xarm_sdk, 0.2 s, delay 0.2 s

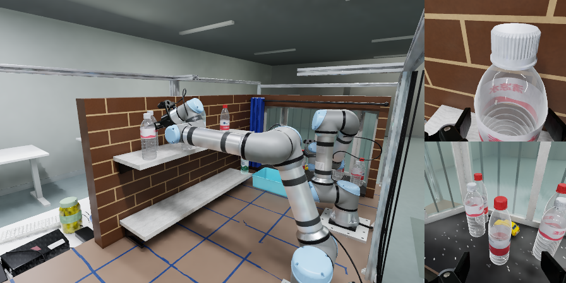R 365 -803 264, 39 -82 -42, -90 -43 0, 87. L 841 347 573, 87 25 -42, 27 -96 0, 88. Camera -125 1032 774, 61 -76 -22, -78 -62 0
right.set_servo_cartesian([364.8, -802.6, 264.1, -179.6, -65.0, -65.0])
right.set_gripper_position(849)
left.set_servo_cartesian([840.6, 347.0, 573.5, -179.7, -65.1, 15.3])
left.set_gripper_position(850)

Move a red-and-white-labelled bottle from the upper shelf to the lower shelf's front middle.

right.set_gripper_position(846)
left.set_servo_cartesian([841.6, 346.8, 573.5, -179.2, -64.8, 14.9])
left.set_gripper_position(346)
